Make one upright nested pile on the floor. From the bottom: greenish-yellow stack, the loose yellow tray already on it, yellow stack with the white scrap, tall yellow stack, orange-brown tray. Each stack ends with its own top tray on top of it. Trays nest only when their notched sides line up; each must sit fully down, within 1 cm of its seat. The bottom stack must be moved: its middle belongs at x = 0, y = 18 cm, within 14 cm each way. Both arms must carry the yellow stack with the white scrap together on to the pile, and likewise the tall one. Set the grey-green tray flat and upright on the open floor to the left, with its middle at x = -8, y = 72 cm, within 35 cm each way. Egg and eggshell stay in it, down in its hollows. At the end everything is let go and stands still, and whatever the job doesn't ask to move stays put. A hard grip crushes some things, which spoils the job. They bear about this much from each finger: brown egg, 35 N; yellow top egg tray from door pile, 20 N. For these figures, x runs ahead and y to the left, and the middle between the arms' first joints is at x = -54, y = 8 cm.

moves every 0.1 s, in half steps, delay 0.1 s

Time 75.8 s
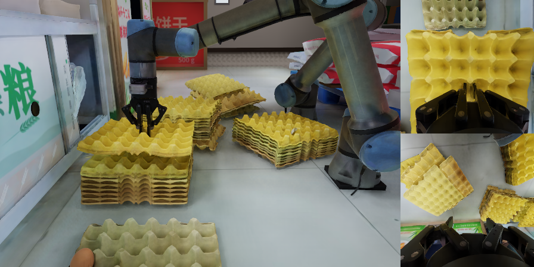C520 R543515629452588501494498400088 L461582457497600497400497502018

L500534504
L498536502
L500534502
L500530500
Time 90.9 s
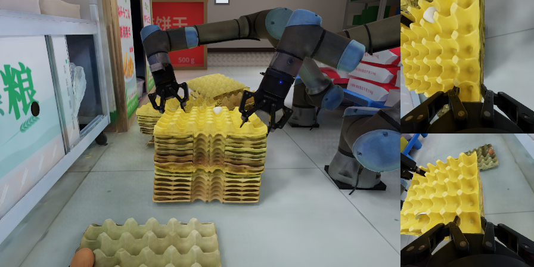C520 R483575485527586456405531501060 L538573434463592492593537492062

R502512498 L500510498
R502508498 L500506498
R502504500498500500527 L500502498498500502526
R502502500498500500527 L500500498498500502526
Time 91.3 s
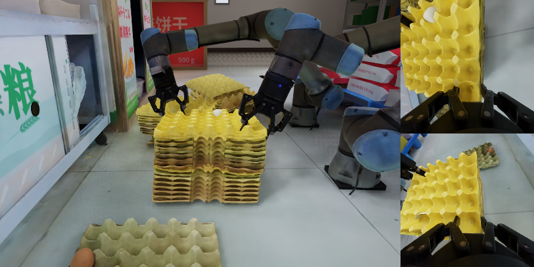C520 R483576484527586456405531501060 L538574434463592492593537492062

R502500500500500500527 L500500498500500502526
R500496498500500500521 L502500498500500500519
R500498500500500500508 L500500500500500500506
hold
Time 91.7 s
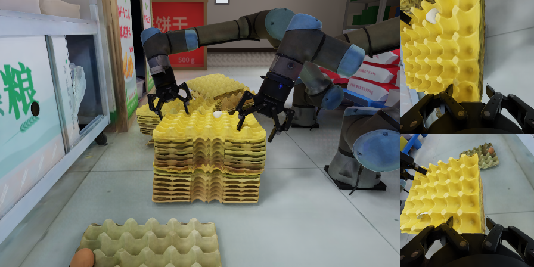C520 R483576484527585456405531501087 L538574434462592492592537492087

hold
hold
hold
R500486500 L500480500
R500470500 L500460500
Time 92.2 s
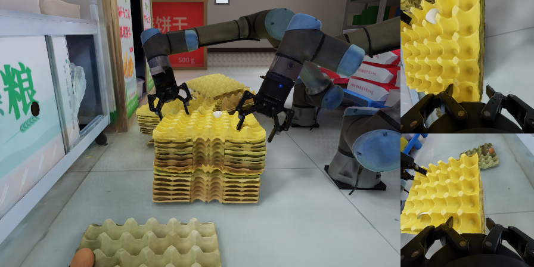C520 R483576484528585456405531501087 L538573434462592492592537492087

R500434500 L498424504500506500500
R500410500502502500500 L494406510500512500500
R505418530508524500500 L467420551502536498500
R509442558512546498500 L442450585504556498500
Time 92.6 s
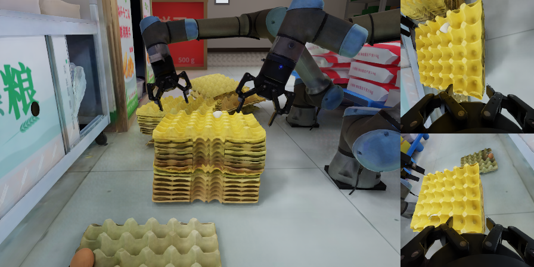C520 R483563485526586456405531505087 L537558437461592495591537484087

R514466592516562496500 L424480613504566496500
R514474604516564494500 L422488615504562496500
R516486614514562492500 L420498619504560496500
R516490616512560490500 L418500619504560496500
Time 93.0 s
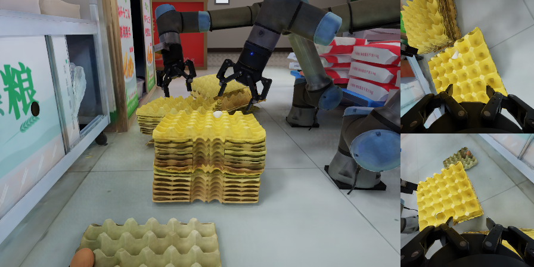C520 R486558504512590457416532544087 L522555458466593513579536450087

R516496618512560488500 L418502621502560496500
R516496620512560488500 L418502621502560496500
R518498618510560488500 L420504621502560496500
R516496618508558488500 L420504619502560494500
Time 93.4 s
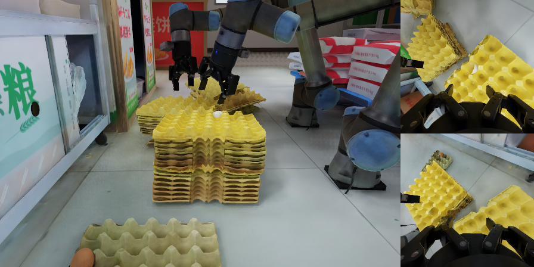C520 R489557526503592461442533574087 L507556480475593526555536424087

R518498618506558486500 L422504619500558494500
R516498620506558484500 L420504619500558494500
R518498618504558484500 L422504619500558496500
R518498618502560484500 L420504619500560496500
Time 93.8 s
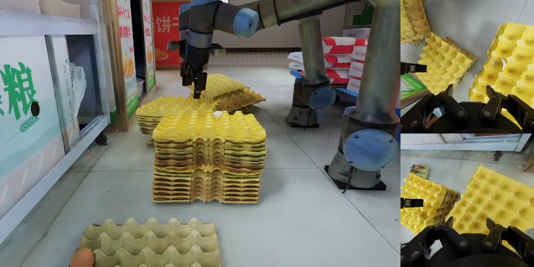C520 R492557548498593464477534591087 L492556502490594533524534409087

R518498610500554486500 L424504615500558496500
R516498602500550486500 L424504613498558494500
R511500582498540488500 L436504595498548496500
R511500568498536490500 L447504581498540496500
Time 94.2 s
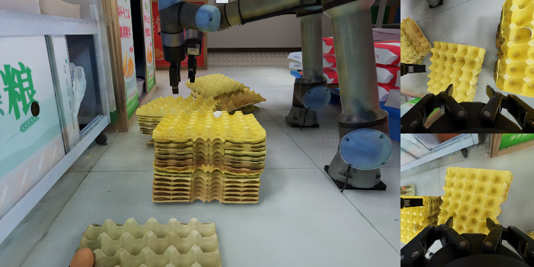C520 R495557567495594466510535593087 L478556523504594533491533406087

R507500546498524494500 L467504553500526498500
R507498532498518496500 L475502540500520498500
R502500516500508498500 L490502516500508498500
R502500506 L496502508
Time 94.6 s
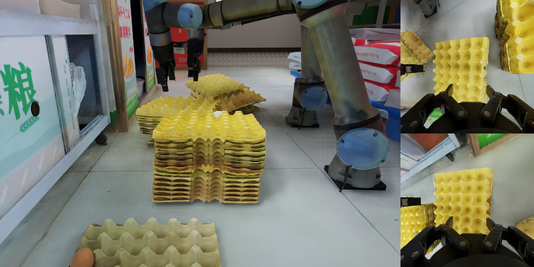C520 R496557574493593465523536591087 L473556531510594532479533408087

hold
hold
hold
R500518498 L500522500
R500536498 L500540500
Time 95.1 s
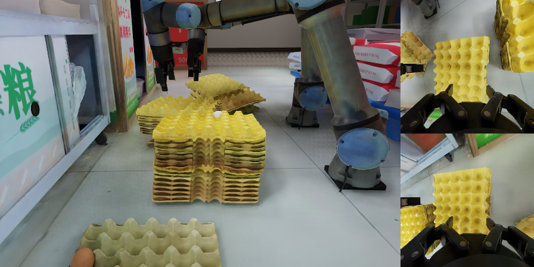C520 R496557574493594466523535591087 L473557531510594532479533408087

R500568498 L500568502
R502584500 L500582502
R502588500 L500586502
R502578500 L500578502
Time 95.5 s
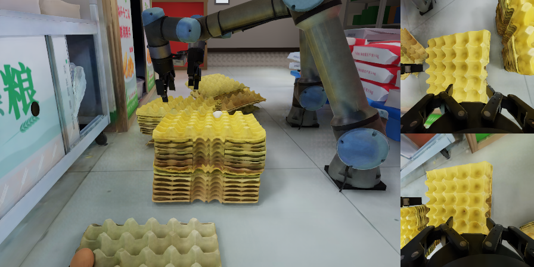C520 R496571573493594466523535591087 L473571531510594532479533408087

R500568500 L502566500
R500560500 L502560500
R500550500 L500548500
R502542500 L500540502
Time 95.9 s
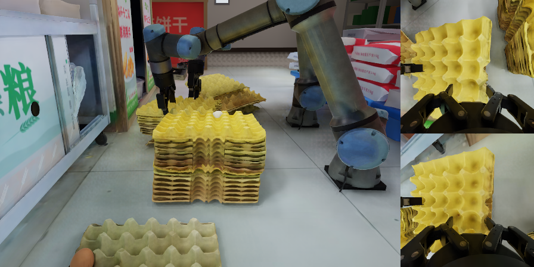C520 R496582573493594466523535591087 L473582531510594532479533408087

R502530500 L500528502
R502522500 L500522500
R500512500 L500510500
R500506500 L500504500
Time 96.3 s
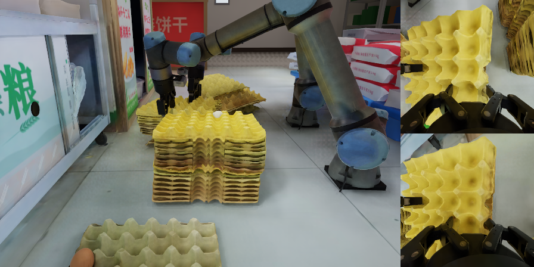C520 R496586573493594465523535591087 L473586531510594532479533408087

R500500500500500500460 L500498500500502500460
R500496500500500500460 L500494500500502500460
R500496500500500500460 L500494500500502502460
R500498500500500500460 L500496500500500502460
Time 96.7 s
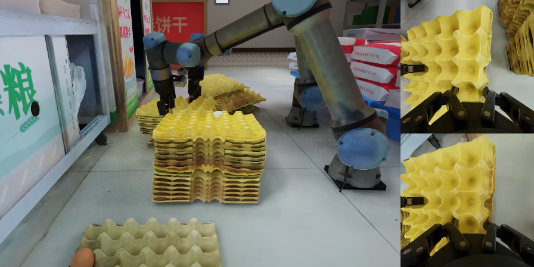C520 R496586573493594465523535591067 L473586531511594532479533408066

R500498500500500500460 L498498500500500502460
R500498500500500500460 L500498500500500500460
R500498500500500500460 L500498500500500500460
R500484500 L500482500
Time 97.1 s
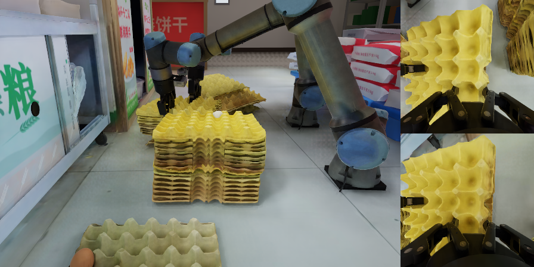C520 R496586573494594465523535591067 L473586531510594532478533408066

R500468500 L500466500
R506434500 L506432498
R512412498 L514410498
R520384498498496500490 L526380494498496500490
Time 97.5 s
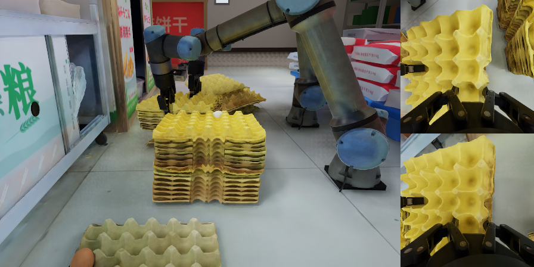C520 R497576573494594465523535591067 L474576531510594532478533408066

R526374498496494500490 L536368491496492500490
R530368497494490500490 L544358491496490500490
R532370495494490500490 L546360489496490500490
R532374479496490500490 L548364473496490500490
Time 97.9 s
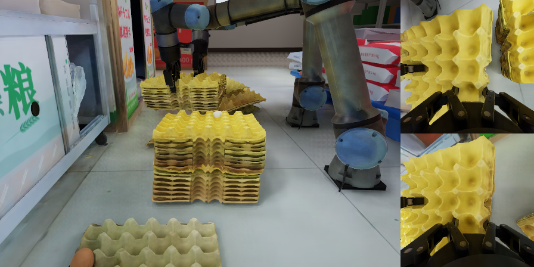C520 R502552572496593462518538591067 L482551529509595530483531406066

R533378465496490500490 L549368457494490500490
R533402429494490500490 L549392423494490500490
R530424405494488500490 L546412399494490500490
R524458378494490500490 L540448371496490502490
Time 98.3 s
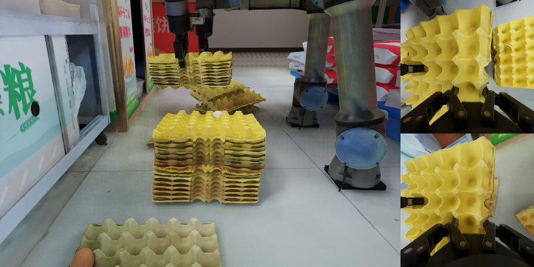C520 R508533561498591459512541590067 L490531517507596527490528404066

R520476370496490500490 L536468365496490502490
R516504362496492498490 L527496359496492500490
R512512362496492498490 L523504360496492500490
R512524362 L517518360
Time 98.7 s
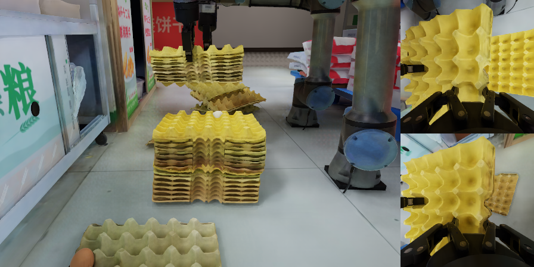C520 R511531537501590457507543590067 L496527492506597525495525403066

R512526362 L516520362
R512528362 L514524362
R512528362 L514524364
R512526366 L512522368
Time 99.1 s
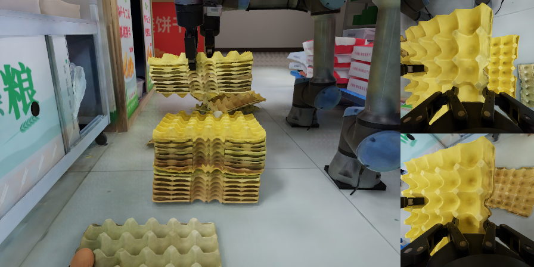C520 R514535512501590456506544590067 L499531466505597525496525403066

R510524372 L512522372
R508520392 L510518392
R506518408 L508516410
R503512438 L503508440
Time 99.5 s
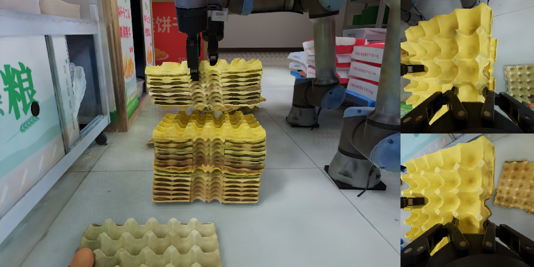C520 R515539491501590456506544590067 L500535445505597525496525403066

R499506456 L501504456
R498504480 L500500482
R498504492 L500500492
hold
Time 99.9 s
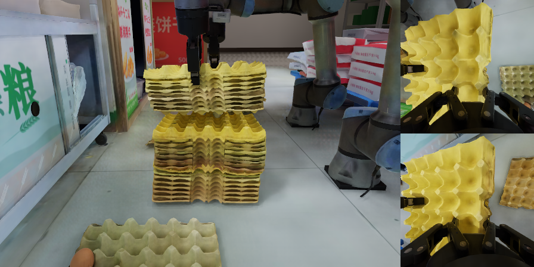C520 R516539485501590456506544590067 L501535440505597525496525403066

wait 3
R500512500500500502490 L500510502
R502520500502502504490 L500520502502502502490
R502530500 L500530502
R502530500 L500532500
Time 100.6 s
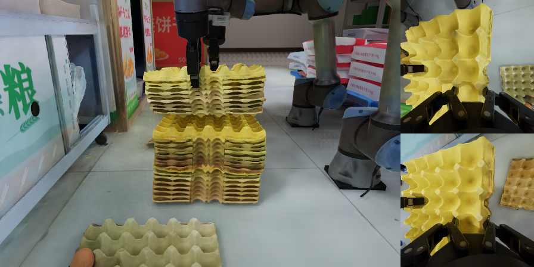C520 R516542486499590457507543590067 L500538440504597525495526403066

R502530498 L500530498
R502530498 L502528498
R502526496 L502524496
R502526496 L502524498
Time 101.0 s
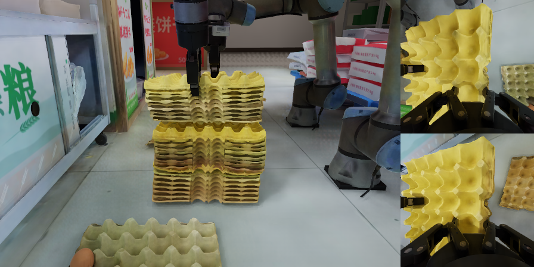C520 R516547485499590457506543590066 L500543440504597525495526403066

R502524496 L500524498
R502524498 L500524498
R502520498 L500520498
R502516498 L500516498
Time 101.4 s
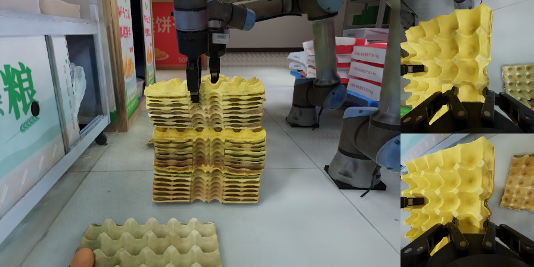C520 R516551485499590457507543590066 L500547439504597525495526403066

R500510498 L500508498
R502504498
R502502498500500500521 L500500500500500502522
R502500500500500500521 L500500500500500502522
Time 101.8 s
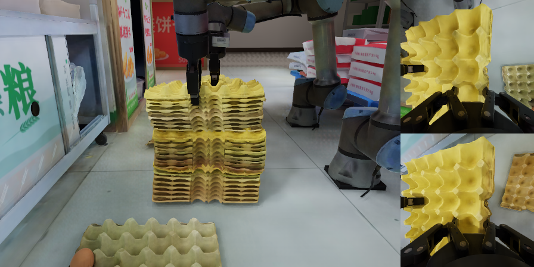C520 R516552485499590457507543590066 L500548439504597525495526404066

R502500500500500500521 L500500500500500502522
R502500500500500500514 L502500500500500500514
hold
hold
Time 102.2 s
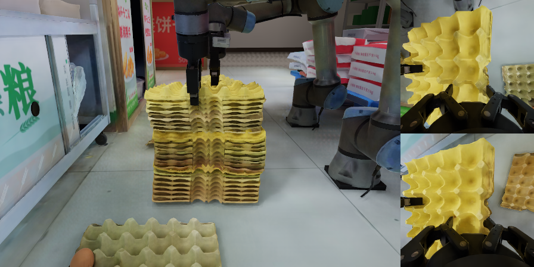C520 R516552485499590457506543590087 L500548439504597525494526404087

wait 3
R500476500 L500492500
R500454500 L500484500
R496422510502500498500 L500468500
R492412518504502496500 L498460500
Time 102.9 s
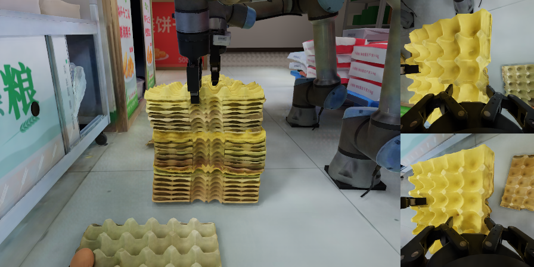C520 R516545485499590457507543590087 L501546439504597525494526404087

R471442571512504494500 L498444500
R454486613516506492500 L498434500
R441524649520506492500 L504430488
R443532647518504492500 L508434476
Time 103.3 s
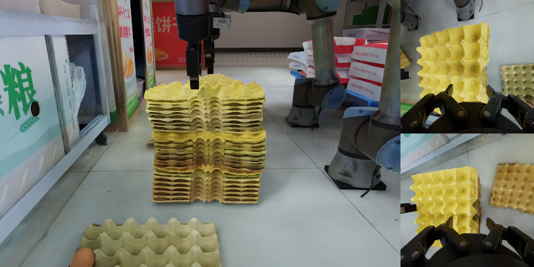C520 R509539502503594465512534593087 L501535439504597525494526404087

R445540647516504492500 L513438458
R447544643516504490500 L513440448
R446558639516506490460 L515446442
R446568635518506488460 L515450442
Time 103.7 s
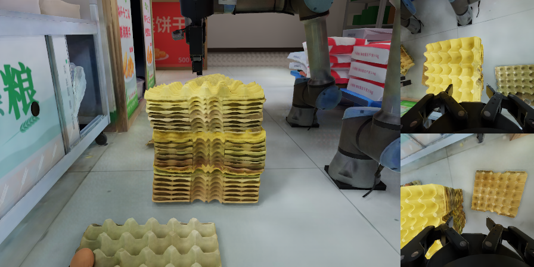C520 R499547529507597475516523596086 L503524430503597526494526404087

R452592621518506488460 L515456446
R458608609518504486467 L513462450
R469628581518504488483 L511470458
R477638564518506488490 L511474462
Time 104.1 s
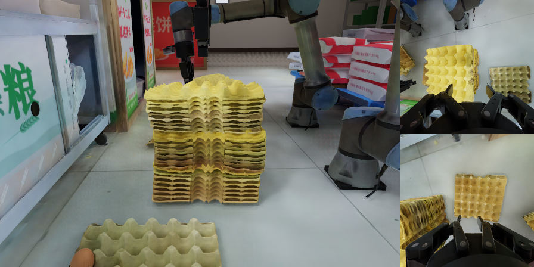C520 R491565549514598486520511597036 L506516421503597526494526404087

R489630534516506490500 L509478468
R492614522512504490500 L507480472
R498580506508502494500 L504488480
R500558502506502496500 L502492486
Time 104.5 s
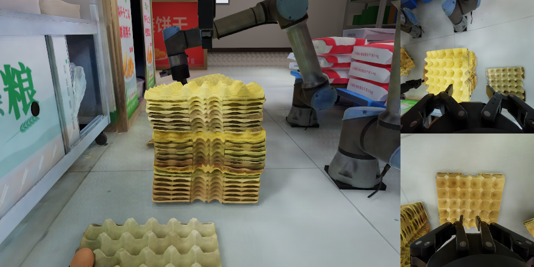C520 R489586554519598494523501597036 L508512416503597526494526404087

R500528500 L500498494
R500516500
R500504500
R500504500
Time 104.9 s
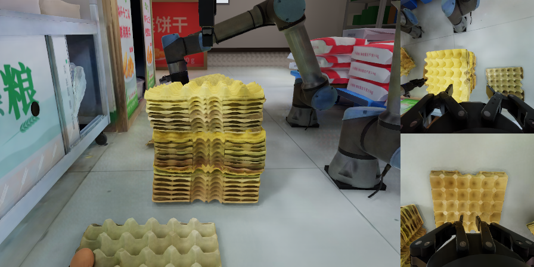C520 R490589554520598495524500597036 L508512415503597526494526404087

hold
hold
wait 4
R500522500
R500544500
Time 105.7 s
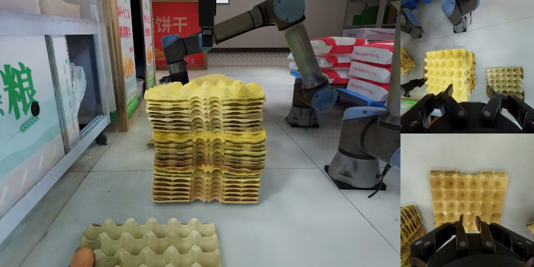C520 R490590554520598495524500597036 L508512415503597525494526404087

R500572500
R500584500
R500584500
R502574500
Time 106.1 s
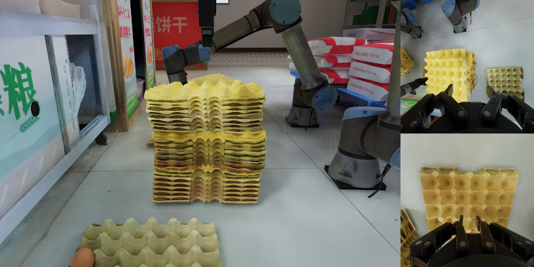C520 R489604554520598495524500597036 L508512415503597525494526404087

R502558500
R502548500
R500534500
R500524500
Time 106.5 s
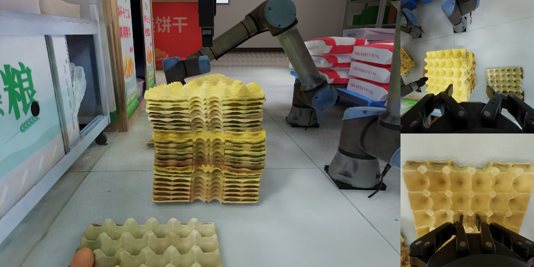C520 R490613554520598495524500597036 L508512415503597525494526404087

R500512500
R500504500
R502500500498500498464
R502500500498500498464
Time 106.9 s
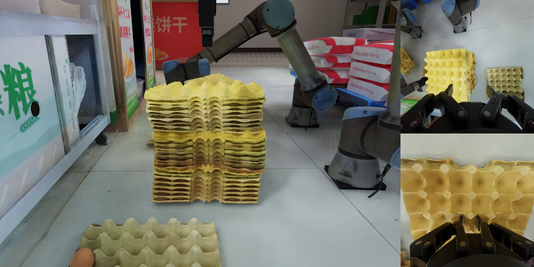C520 R490615554520598495524500597035 L508512415503597525494526404087

R500500500498500500465
R498500502500500500481
R500500502500500500483
R500500502500500500483
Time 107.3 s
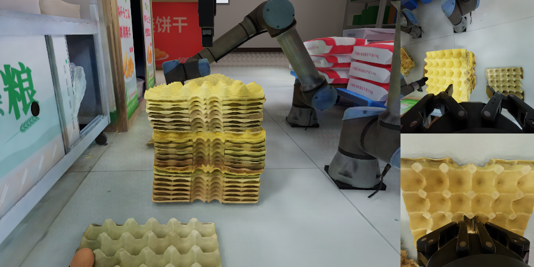C520 R489615554521598494524500597017 L508512415503597525494526404087

R502500500500500500483
hold
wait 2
R500484502
R500468502500502500490
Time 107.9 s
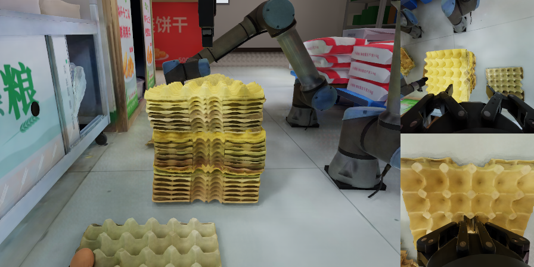C520 R490615554521598495524500597017 L508512415503597525494526404087

R502432508500510500490
R506408516498520500490
R510378524498532498490
R512364528496538498490
